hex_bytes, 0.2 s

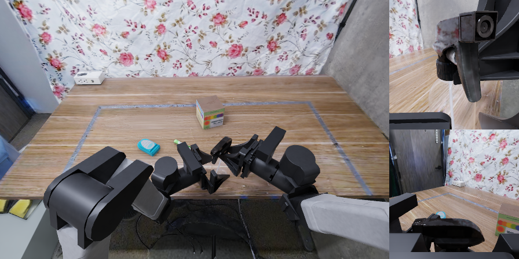R 82 466 348, -76 1 65, 65 1 76, 28. L 73 543 351, 89 0 46, 46 2 -89, 74. Camera 615, -1 72 69, 100 2 0

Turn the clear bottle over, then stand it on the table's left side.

800800800800800800FFF7FA7FE8008007F87F7016
